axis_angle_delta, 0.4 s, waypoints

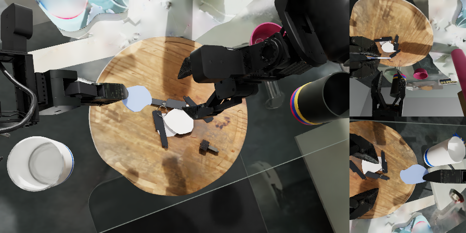R 293 -18 164, 9 47 -88, 98 -19 0, 57. L 317 99 200, -14 -75 -64, -12 -63 77, 3. Camera 203 141 867, 7 -18 -98, -32 -94 15

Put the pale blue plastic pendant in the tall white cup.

right position: 0.0 0.1 0.2; rotation: -0.49 -0.52 0.70 0.4
left position: -4.0 11.6 3.7; rotation: 0.99 -0.14 0.08 26.5; gripper: 0.0
